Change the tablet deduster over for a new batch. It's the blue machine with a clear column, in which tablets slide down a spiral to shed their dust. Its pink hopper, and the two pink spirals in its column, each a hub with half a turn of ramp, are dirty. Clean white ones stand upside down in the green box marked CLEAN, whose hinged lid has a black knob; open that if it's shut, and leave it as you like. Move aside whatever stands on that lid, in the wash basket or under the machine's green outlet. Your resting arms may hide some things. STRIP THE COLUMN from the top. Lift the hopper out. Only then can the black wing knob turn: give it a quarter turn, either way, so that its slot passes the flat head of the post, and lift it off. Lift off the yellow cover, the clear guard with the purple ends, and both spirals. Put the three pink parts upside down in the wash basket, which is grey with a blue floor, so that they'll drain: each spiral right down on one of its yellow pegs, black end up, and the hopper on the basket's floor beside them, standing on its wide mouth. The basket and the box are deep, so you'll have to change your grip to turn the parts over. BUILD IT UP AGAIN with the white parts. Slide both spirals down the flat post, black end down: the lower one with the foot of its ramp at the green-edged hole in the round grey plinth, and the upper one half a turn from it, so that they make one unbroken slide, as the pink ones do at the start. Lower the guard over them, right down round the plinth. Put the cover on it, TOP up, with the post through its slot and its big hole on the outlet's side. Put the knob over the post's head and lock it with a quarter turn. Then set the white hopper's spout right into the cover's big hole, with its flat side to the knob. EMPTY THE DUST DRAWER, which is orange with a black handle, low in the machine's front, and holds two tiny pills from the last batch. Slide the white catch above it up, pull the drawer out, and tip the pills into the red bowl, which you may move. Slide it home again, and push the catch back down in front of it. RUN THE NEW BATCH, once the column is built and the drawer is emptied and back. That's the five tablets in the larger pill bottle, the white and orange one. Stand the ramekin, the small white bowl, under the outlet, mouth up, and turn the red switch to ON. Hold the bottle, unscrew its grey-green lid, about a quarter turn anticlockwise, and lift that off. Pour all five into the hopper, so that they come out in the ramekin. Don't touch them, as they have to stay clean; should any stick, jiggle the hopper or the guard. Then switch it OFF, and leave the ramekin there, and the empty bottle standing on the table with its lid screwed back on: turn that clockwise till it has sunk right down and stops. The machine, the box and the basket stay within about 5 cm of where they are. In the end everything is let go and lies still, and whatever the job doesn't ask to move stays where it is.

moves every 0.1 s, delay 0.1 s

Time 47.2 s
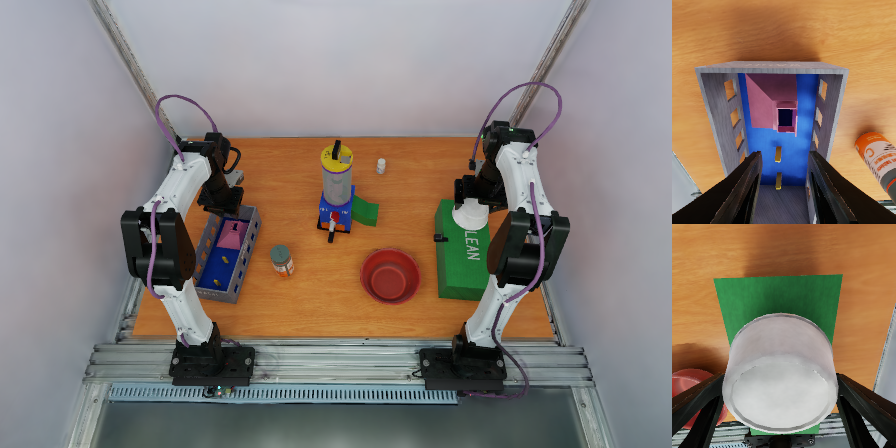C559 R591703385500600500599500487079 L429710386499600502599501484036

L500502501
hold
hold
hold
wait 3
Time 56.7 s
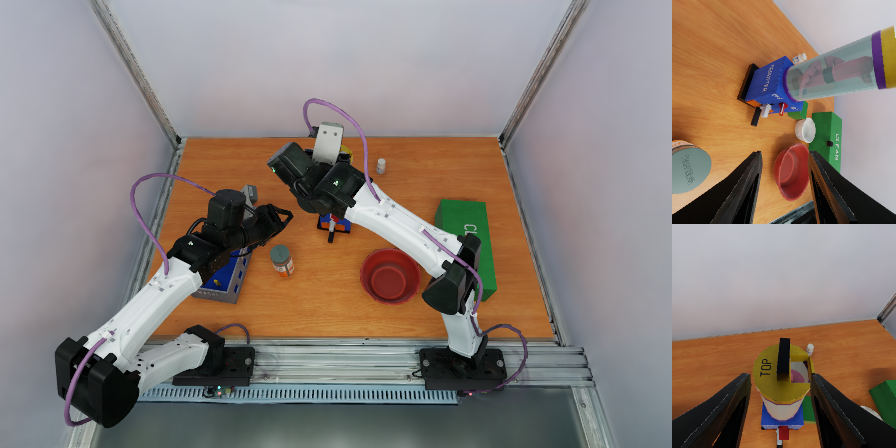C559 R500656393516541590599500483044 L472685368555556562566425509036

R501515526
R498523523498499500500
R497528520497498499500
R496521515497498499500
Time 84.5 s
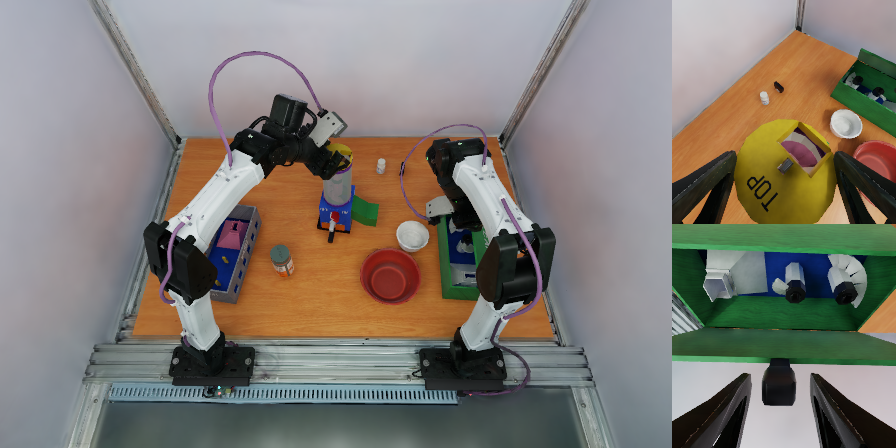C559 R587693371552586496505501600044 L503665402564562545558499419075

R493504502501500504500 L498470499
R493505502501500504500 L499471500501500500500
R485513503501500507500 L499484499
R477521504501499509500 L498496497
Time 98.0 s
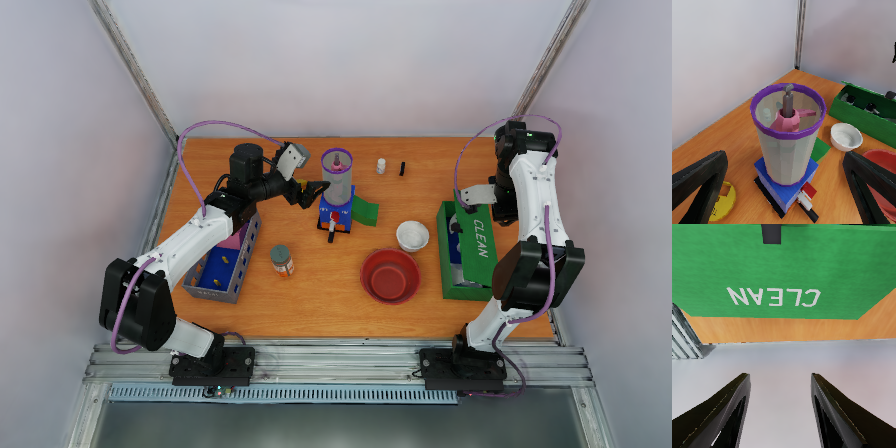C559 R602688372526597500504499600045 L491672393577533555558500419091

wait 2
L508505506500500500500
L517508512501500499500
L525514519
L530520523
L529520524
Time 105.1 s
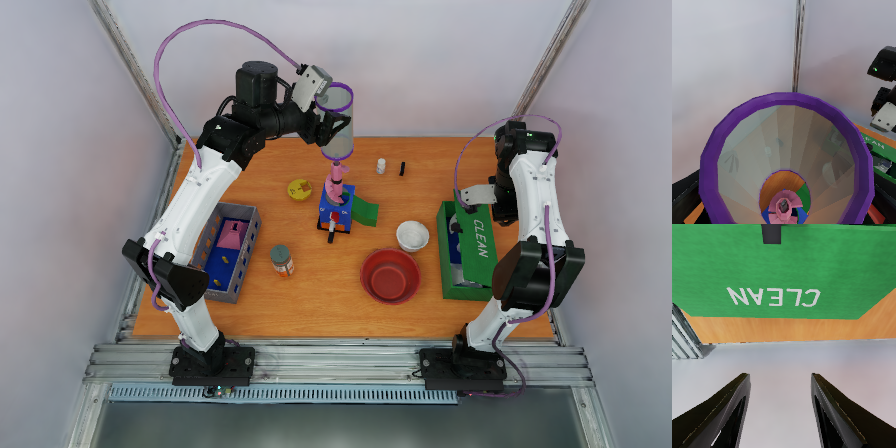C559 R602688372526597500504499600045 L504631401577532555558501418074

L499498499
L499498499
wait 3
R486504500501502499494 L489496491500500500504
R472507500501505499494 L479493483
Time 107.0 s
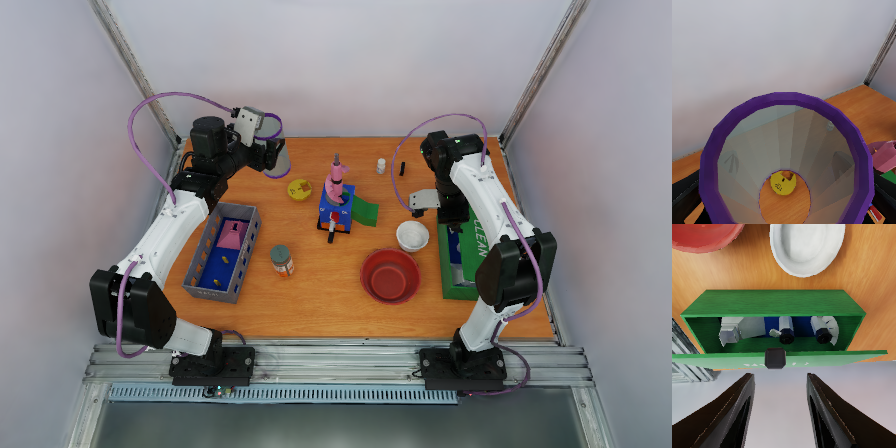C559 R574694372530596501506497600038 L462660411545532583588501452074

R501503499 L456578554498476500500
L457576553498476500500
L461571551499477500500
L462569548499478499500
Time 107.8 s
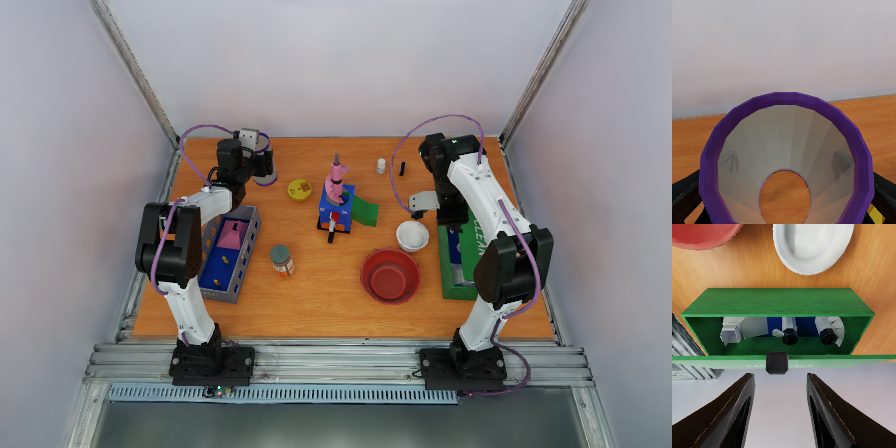C559 R574695372531595499507499600038 L445701437516538591598499483074

L490532504501494500500
L490534500499495500500
L490537496496495500500
L490538495496495500500
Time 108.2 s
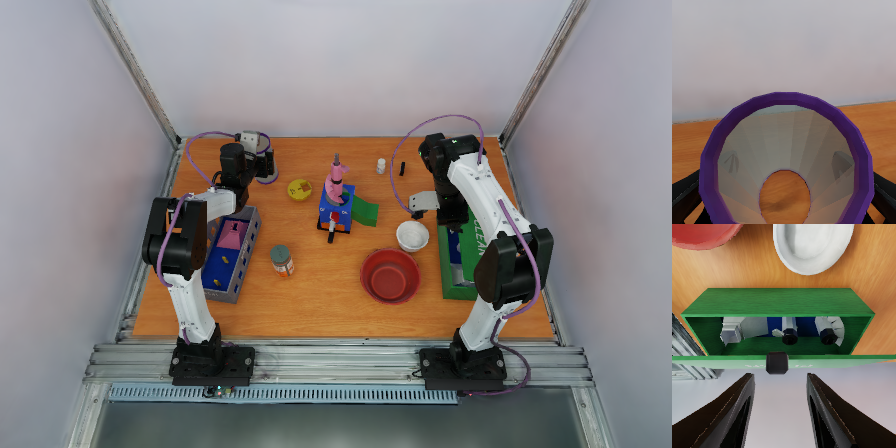C559 R574695372531595499507499600038 L445704440516534593599500484074

L490534495495495500500
L490531495495495501500
L490527494495495501500
L490525494496495501500
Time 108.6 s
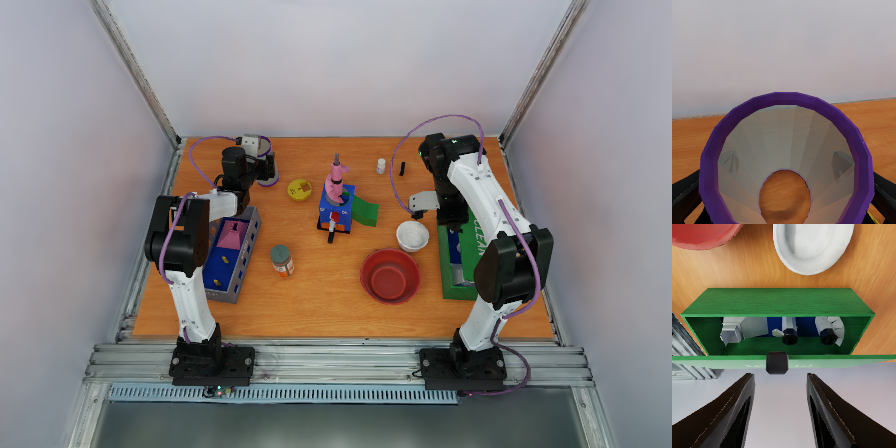C559 R574695372531595499507499600038 L445707440515534593599499484074

L490525494495495501500
L490526494495495501500
L491525494495496501500
L493518496496497500500
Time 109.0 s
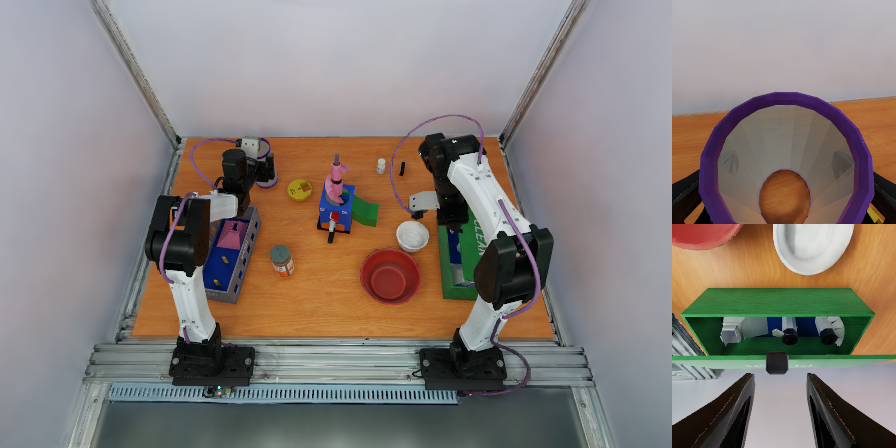C559 R574695372531595499507499600038 L444710439513535593599500486074

L496508498
L496507499
L498507499
L499507498
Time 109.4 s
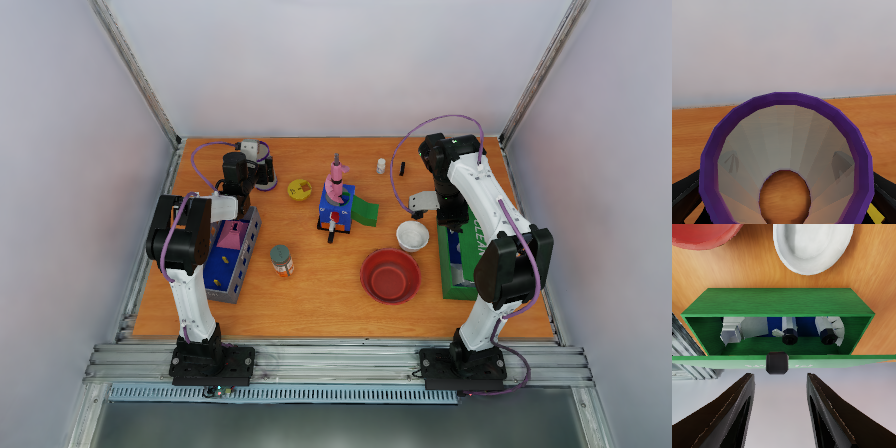C559 R574695372531595499507499600038 L443712439512535593599499488074

L499507498
L499507498
L499507498
L500506498
L499506498
L500506498
L500506498
L499506498
L500506498
L500506498
L500506498
L500506498
L500506498
R503508502501499500500 L500506498498500501519
R506517503502499500500 L499506498498500501519
R510525501 L500504499498500501514
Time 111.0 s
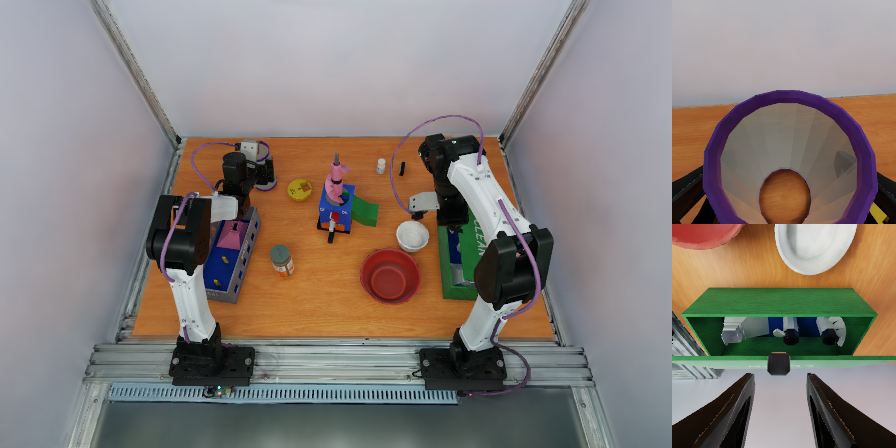C559 R574696371531595497507501600038 L442713438511537592599499488084

R512526503502499500500 L502494502
R509517507504499500495 L504486504504501500500
R505507509504498500495 L504485504505501500500
R503501509504498500495 L503476491504501500500
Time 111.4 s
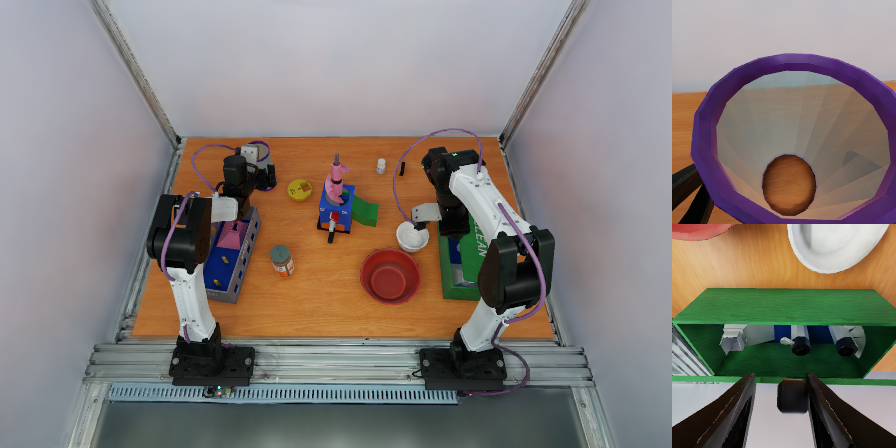C559 R577704369532595496507502600036 L441717437510541591599499489091

R502499508503498500495 L501467478504501500500
R503499506503499500495 L500456466504501499500
R503499506502499500495 L499443462506501499500
R504499504501500499495 L501450476507501499500
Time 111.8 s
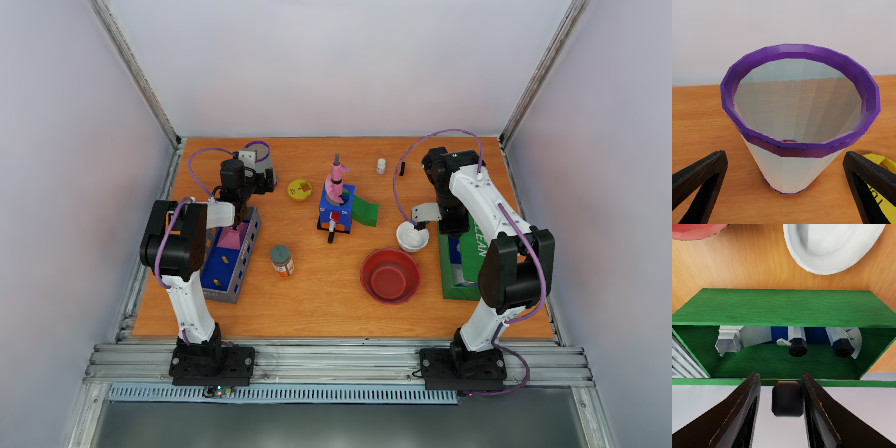C559 R577704370531595497506501600029 L440714430510542590599499489091

R504499502501500498495 L502468487505501500500
R510490500500500492495 L503489495
R517482498499500487495 L503501496
R523474498499499483495 L502499497
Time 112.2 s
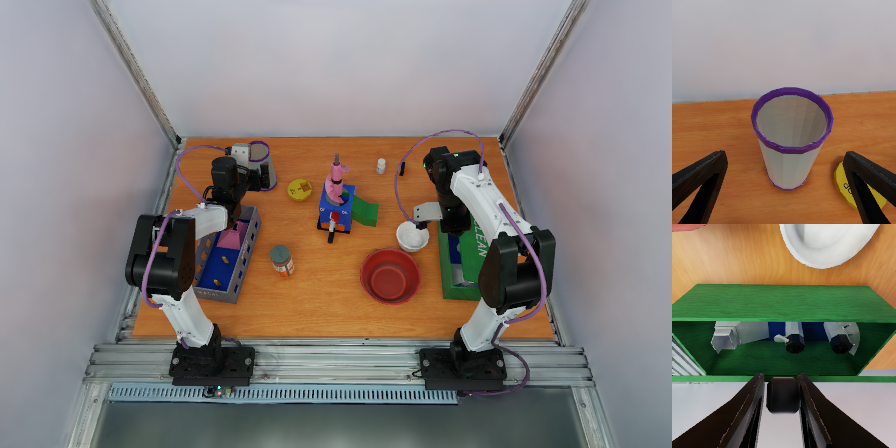C559 R579703371534594498506500600023 L440703426510537592599499489091

R526469497498499481495 L502498498
R527470497498500485495 L502497498
R529473498499501490495 L502496499
R524479499499501493495 L501495499
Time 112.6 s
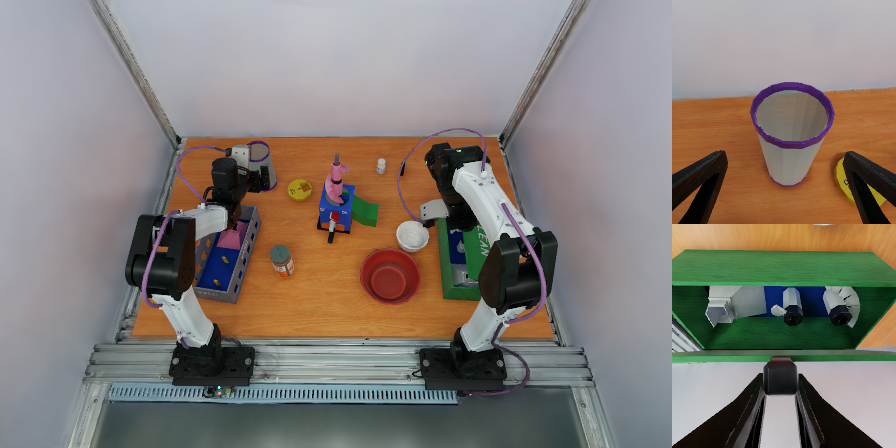C559 R584698371544590499506498600020 L440704426510538592599499489091

R519484499499500493508 L500494500
R514487499499499493500 L500494500
R512488499499499493500 L500494500
R512488499499499493500 L501495500
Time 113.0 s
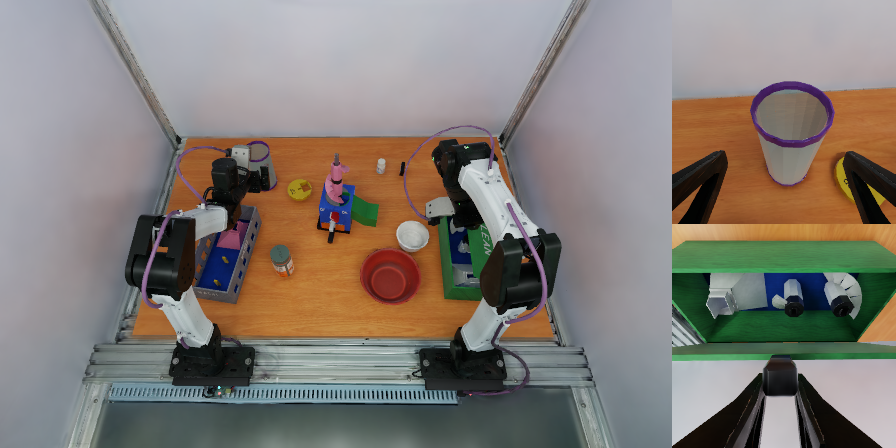C559 R586696370544590498506499600020 L440704426510538592599499489091

R512488499499499493500 L501497500
R510490499499499494500
R506494500499500496500
R502498500
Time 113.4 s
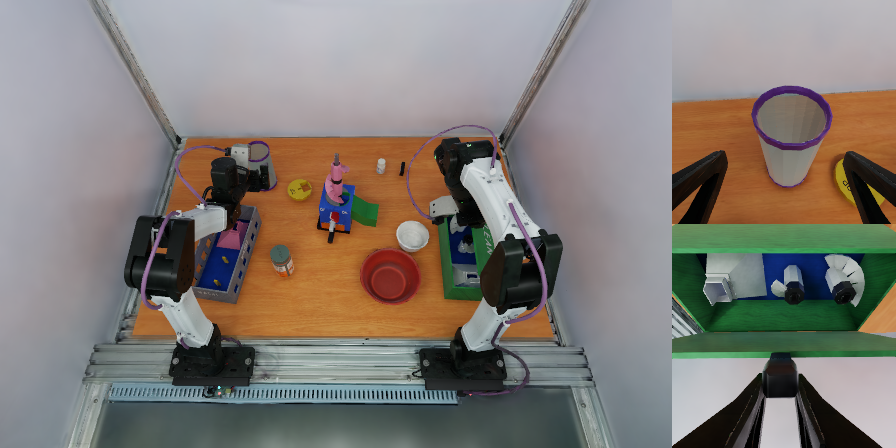C559 R589693370549587498506499600020 L440703426510537592599499489091

hold
R497502500
R496503500
R496503501
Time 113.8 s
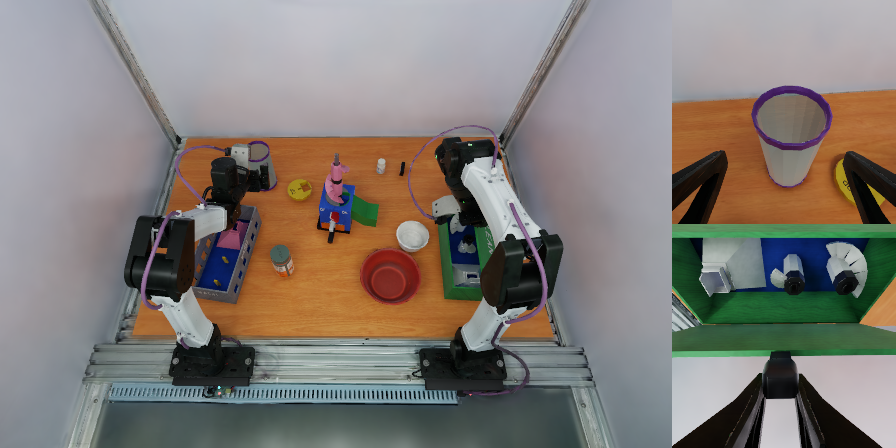C559 R591692370551586498506498600020 L440703426510537592599500489091

R496503500
R496503500
R496503500
R496503501
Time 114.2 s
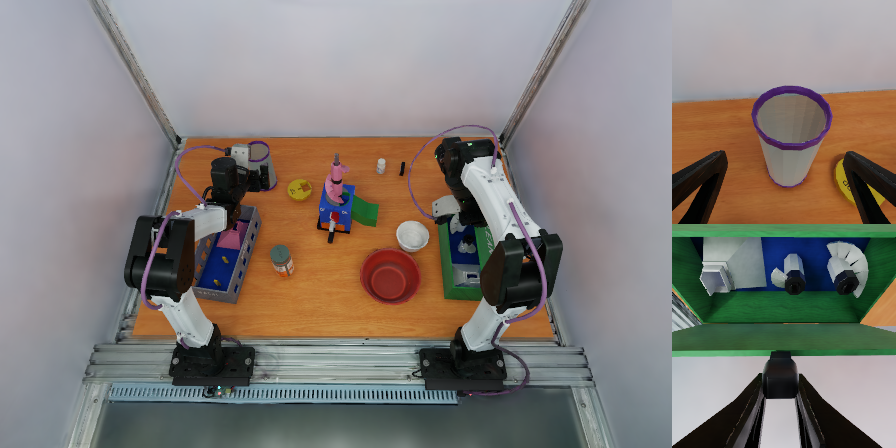C559 R591692370551586498506499600020 L440703426510537592599500489091

R496503501
R496503500
R497503500
R497503500
R497503500
R497503500
R498502500
R498502500
R498502500501500501525
R498502500501500501525
R501501501501500500518
R502500501
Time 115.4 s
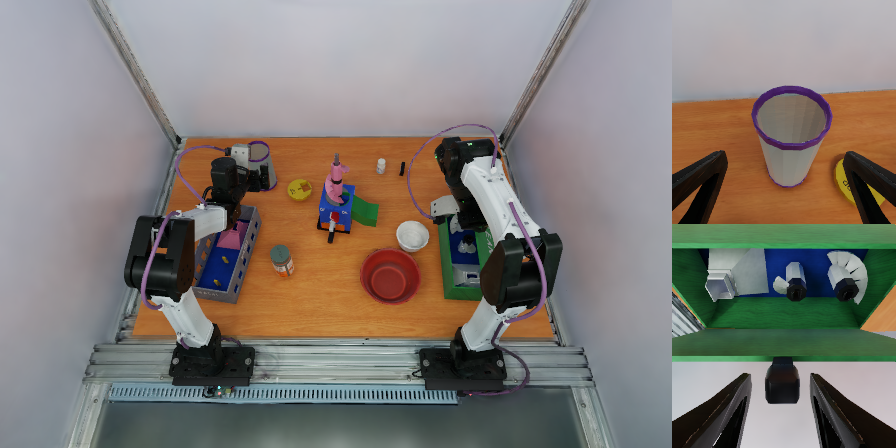C559 R589693370548587497507500600044 L440703426510537592599500489091

R503499501
R503499501
R503499500
R503499500
R503499500
R503499499
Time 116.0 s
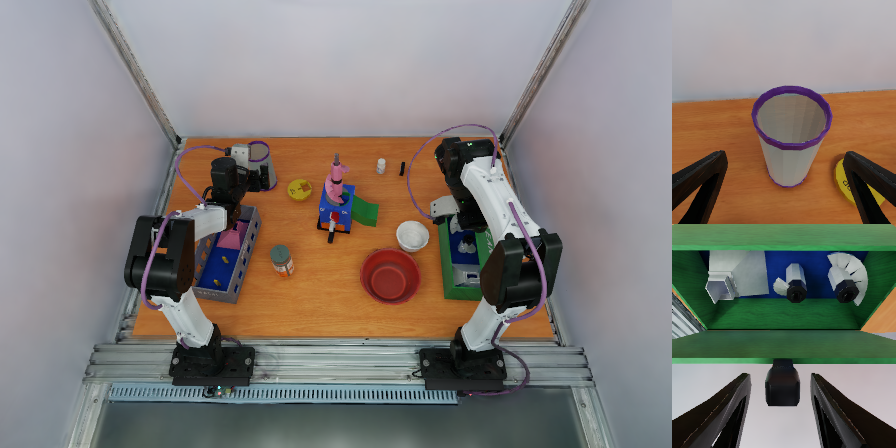C559 R589693370548588497507500600044 L440703426510537592599500489091

R502498499
R495495499
R488492500501501500500
R478499501
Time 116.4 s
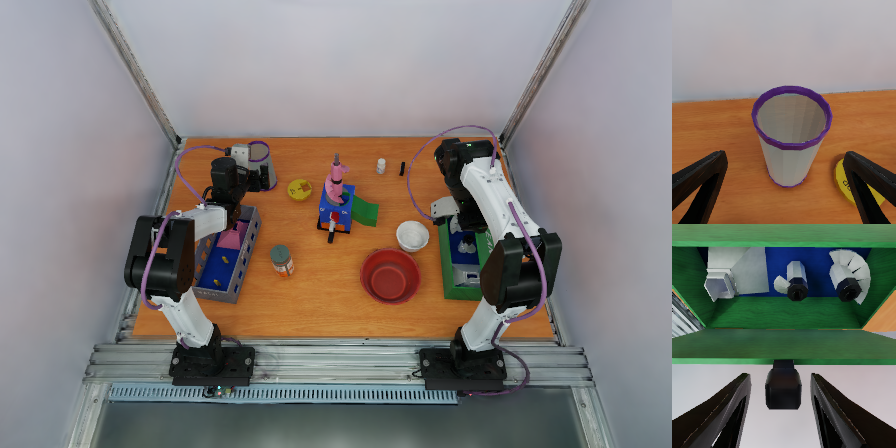C559 R589693370549587497506500600044 L440703426510537592599500489091

R471506503502502502500
R470513502501502502500
R472517501499503503500
R480516501499503503500
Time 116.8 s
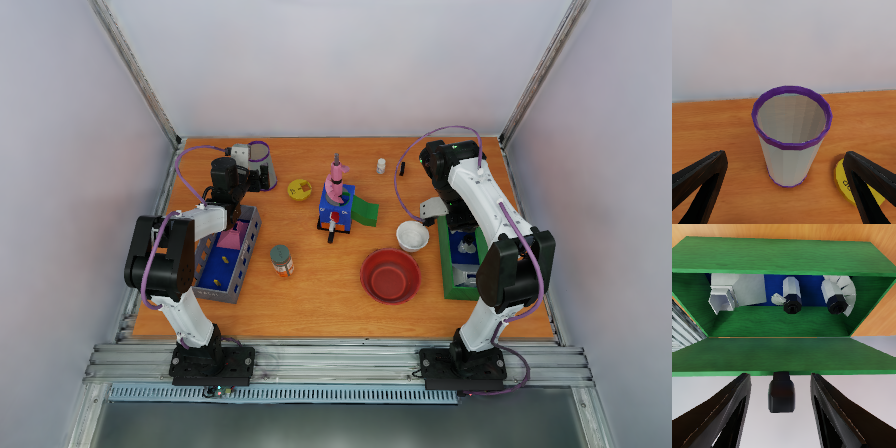C559 R582694371550587500504498600044 L440703426510537592599500489091

R487513501499503503500
R499516501499503502500
R507520501499502502500
R516521499498502501500
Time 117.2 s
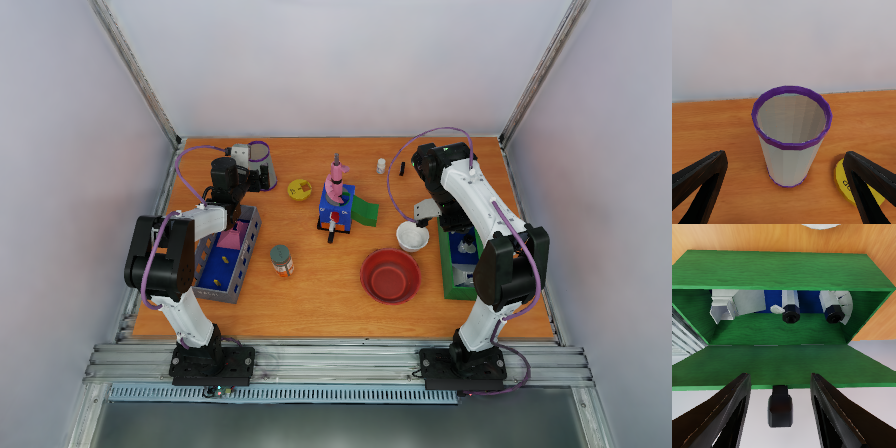C559 R580696371550587500504498600044 L440703426510537592599500489091

R523517498498502500500
R527500499
R527486499500499501500
R528477500502498505500
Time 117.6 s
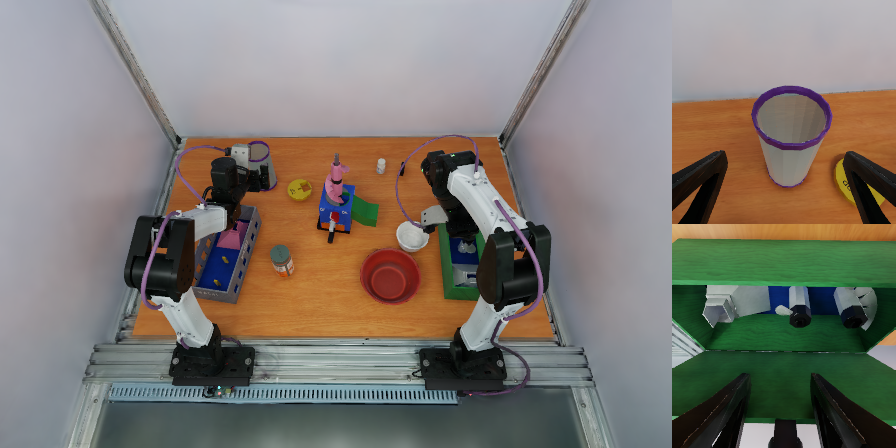C559 R586702370550586495506502600044 L440703426510537592599500489091

R529474500502498508500
R532475502502498512500
R530478503503497515500
R530483502502496517500
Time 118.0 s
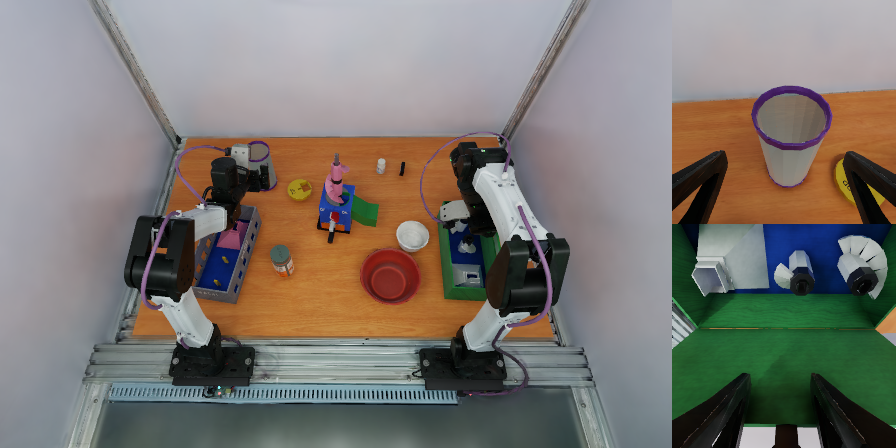C559 R597696369545589496507501600044 L440703426510537592599500489091

R529486501503496517500
R528489502503497515500
R527492503504498513500
R515493505504498509500
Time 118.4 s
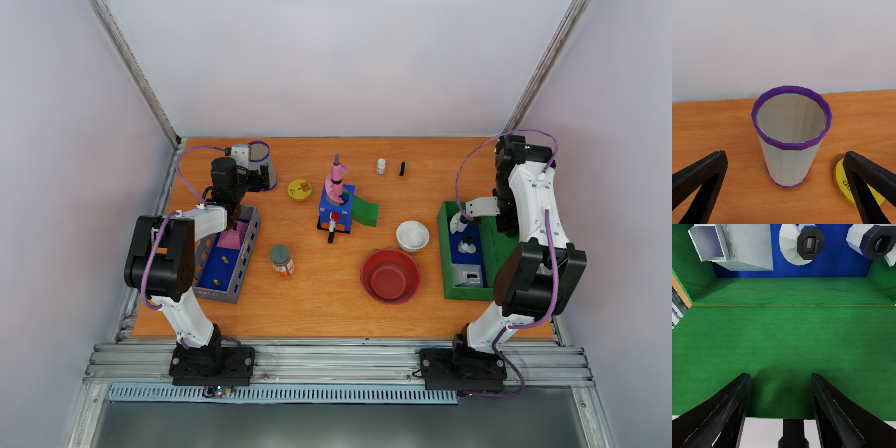C559 R609694367534594495508503600044 L440703426510537592599500489091

R506495507504498506500
R498496509504497504500
R496496510504498504500
R496496509504499504500
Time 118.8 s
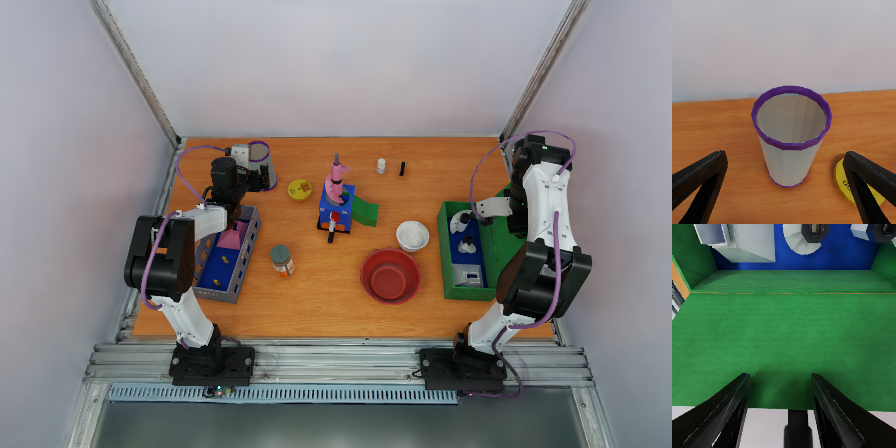C559 R612693366530595495507503600044 L440703426510537592599500489091

R496496509504499504500
R497497508504500503500
R498499505502500502500
R500501503
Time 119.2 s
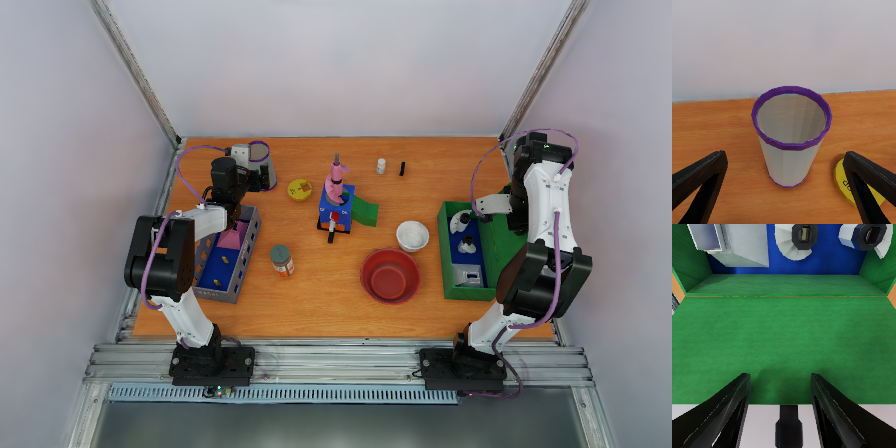C559 R611692368528596498506500600044 L440703426510537592599500489091

hold
hold
R501502500
R501501499
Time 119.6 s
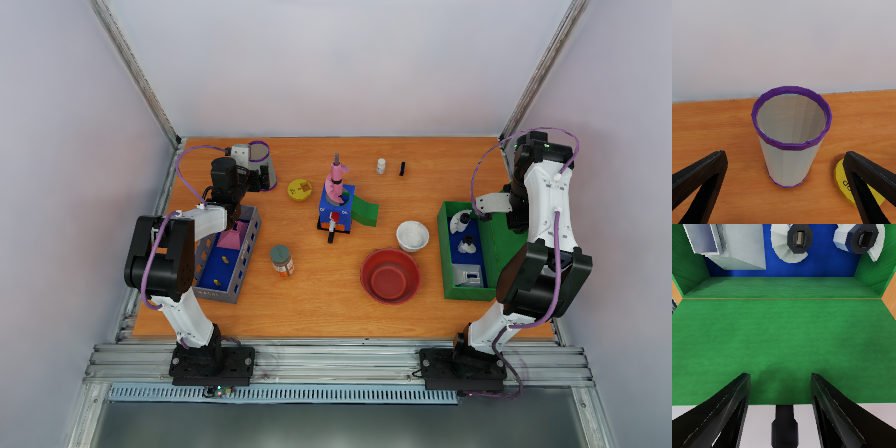C559 R611692369527596499506499600044 L440703426510537592599500489091

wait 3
R489494499500503499500
R477488499500505499500
R454482497507510495530
R436480494513514492530
